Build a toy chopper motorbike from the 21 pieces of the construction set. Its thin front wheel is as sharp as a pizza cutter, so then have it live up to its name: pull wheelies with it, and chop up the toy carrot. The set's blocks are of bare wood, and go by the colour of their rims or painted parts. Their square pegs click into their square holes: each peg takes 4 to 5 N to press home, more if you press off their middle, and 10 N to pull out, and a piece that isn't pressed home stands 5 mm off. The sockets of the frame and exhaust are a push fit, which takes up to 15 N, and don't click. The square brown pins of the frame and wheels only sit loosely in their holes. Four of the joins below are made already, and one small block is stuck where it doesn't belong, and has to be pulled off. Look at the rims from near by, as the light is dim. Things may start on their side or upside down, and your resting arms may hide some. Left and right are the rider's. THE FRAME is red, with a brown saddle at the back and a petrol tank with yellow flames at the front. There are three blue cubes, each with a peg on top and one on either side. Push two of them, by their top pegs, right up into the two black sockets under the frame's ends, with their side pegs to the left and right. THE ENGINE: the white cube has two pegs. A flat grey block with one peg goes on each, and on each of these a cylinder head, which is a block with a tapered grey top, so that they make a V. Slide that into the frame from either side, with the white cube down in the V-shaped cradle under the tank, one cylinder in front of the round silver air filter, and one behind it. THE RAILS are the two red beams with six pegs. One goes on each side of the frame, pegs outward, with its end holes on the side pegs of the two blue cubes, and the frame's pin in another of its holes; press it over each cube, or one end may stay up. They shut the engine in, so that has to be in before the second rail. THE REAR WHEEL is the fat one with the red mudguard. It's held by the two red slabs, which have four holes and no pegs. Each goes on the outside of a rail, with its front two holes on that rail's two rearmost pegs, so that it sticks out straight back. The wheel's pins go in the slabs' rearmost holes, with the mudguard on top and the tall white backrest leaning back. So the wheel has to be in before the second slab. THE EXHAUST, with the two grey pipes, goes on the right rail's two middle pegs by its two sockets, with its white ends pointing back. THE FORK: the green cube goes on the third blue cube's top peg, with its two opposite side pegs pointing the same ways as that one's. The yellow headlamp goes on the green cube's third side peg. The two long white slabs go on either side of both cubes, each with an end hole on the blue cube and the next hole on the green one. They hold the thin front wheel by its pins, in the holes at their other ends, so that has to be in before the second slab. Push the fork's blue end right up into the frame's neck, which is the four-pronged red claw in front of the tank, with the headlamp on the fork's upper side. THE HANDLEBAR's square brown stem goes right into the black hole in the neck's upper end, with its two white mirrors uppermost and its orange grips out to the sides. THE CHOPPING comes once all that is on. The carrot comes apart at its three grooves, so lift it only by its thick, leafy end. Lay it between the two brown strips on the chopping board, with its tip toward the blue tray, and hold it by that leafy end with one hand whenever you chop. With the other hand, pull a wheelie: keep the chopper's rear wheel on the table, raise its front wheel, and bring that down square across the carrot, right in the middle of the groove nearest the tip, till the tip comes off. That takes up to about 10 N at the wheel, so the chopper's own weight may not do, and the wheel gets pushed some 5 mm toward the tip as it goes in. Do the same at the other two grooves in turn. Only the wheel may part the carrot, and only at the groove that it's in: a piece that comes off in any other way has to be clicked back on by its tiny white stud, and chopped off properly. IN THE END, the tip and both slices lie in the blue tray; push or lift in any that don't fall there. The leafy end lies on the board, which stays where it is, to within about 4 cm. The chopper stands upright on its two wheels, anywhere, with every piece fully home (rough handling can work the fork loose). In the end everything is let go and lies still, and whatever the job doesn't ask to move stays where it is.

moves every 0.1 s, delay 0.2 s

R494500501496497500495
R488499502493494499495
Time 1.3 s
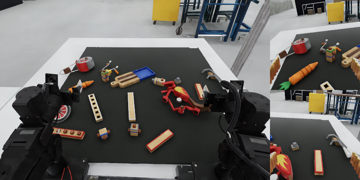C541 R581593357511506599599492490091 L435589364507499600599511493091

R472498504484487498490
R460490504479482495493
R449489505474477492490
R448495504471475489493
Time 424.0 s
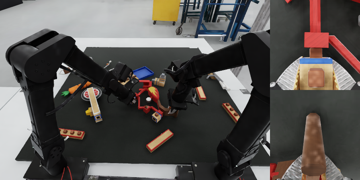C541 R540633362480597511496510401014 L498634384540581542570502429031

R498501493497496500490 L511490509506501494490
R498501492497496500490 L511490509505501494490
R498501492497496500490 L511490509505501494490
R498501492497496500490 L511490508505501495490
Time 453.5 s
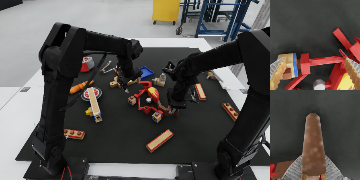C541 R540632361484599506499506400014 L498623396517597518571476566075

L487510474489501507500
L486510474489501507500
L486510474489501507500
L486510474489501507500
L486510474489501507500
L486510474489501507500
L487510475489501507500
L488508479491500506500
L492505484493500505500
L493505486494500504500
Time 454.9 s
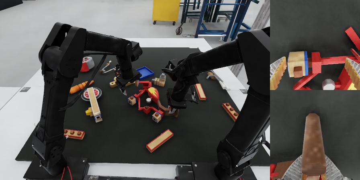C541 R540632361484599506499505400014 L496624393513598513572482567075

L495503489495500503500
L495503489495500503500
L496506488495500503500
L496508487495499502500
L496510487495499502500
L497511487496499501500
L499509490
L501507491498499500500
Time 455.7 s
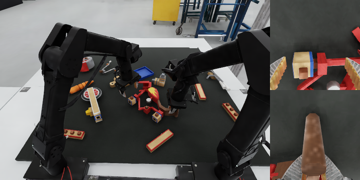C541 R540632361484599505499505400014 L495627391511599510572485568075

L502502494
L503500495
L503499495
L502499494
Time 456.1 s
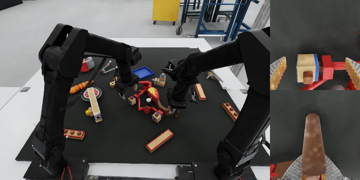C541 R540632361484599505499505400014 L494629390511599510571485569075

L502499494
L502499494
L502499494
L502499494
L502499494
L502499494
L501499495
L500499495
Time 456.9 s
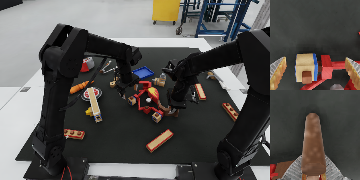C541 R540632361484599505499505400014 L495629390511599510571485569075

L499499496
L498499497
L499499498
L499499498
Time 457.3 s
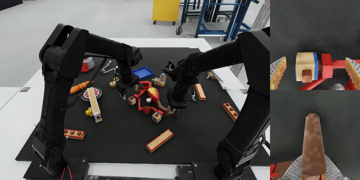C541 R540632361484599505499505400014 L495629389511599509571486569075

L498499498
L498499498
L499498498
L499498498
L499498498
L499498498
L499499498
L499498498
L499498498
L499498498
L499498498
L499499498
L499498499
L499498499
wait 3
L500500500
L500501500
L501505500
L501509501
L502512502
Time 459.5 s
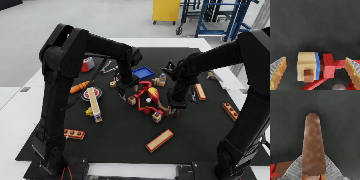C541 R540632361484599505499505400014 L494629389510599508571487569075

L504515504502499499500
L505517505
L505518506
L506516507
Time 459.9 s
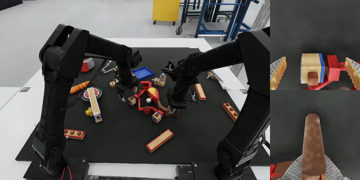C541 R540632361484599505499505400014 L494632387510599508571488570075

L505517507
L505518506
L504518506
L504517506
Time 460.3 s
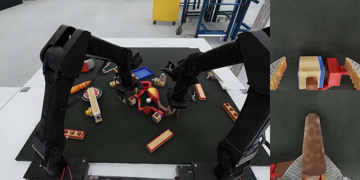C541 R540632361484599505499505400014 L494634388510599509570487570075

L504515505
L504513505
L504511505
L503511504
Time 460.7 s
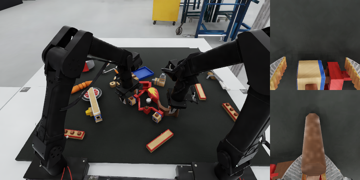C541 R540632361484599505499505400014 L495636388511599509570486570075

L503510504
L503510504
L503510504
L503510504
L503510504
L502509503
L502505503
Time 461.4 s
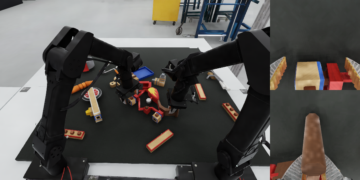C541 R540632361484599505499505400014 L495637389511599509570486570075

L501502502
hold
hold
hold
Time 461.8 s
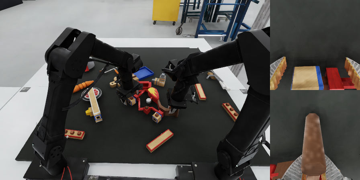C541 R540632361484599505499505400014 L495638389511599509570486570075

hold
L500500501500500501486
L500500500500500501486
L500500500500500501492
hold
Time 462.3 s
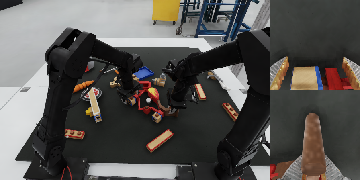C541 R540632361484599505499505400014 L496638389511599509570486570065

L500498501
L500498501
L500498502501500500495
L499498502501500501495
L499498502
L499498501
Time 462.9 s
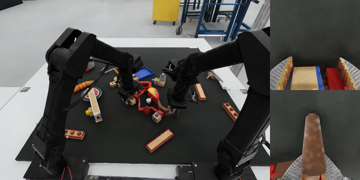C541 R540632361484599505499505400014 L496639389511599509570486570058

L499498502
L499498502
L499498502501500501495
L499498502501500501495
L499498502
L499498501
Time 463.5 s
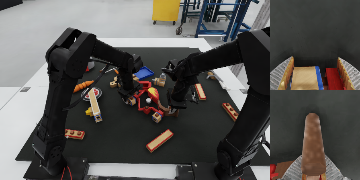C541 R540632361484599505499505400014 L496639389511599509570486570055

L499498501
L499499501501500501493
L499499501501500501493
L499498501500500501493
L499498501500500501504
L499498501
